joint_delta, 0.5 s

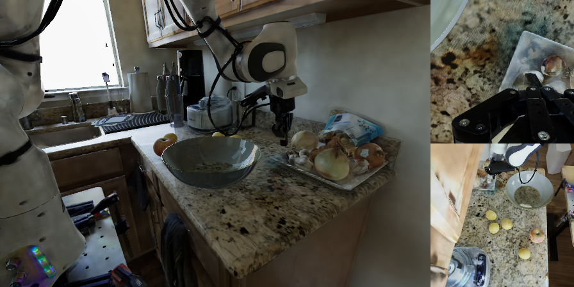R joints -16 23 10 -114 -4 148 66, 657 -71 98, 19 0 -98, 93 33 18, 0. Camera 112 -474 348, 52 77 -36, 82 -57 -3

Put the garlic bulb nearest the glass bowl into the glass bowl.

R456558498585566448490547
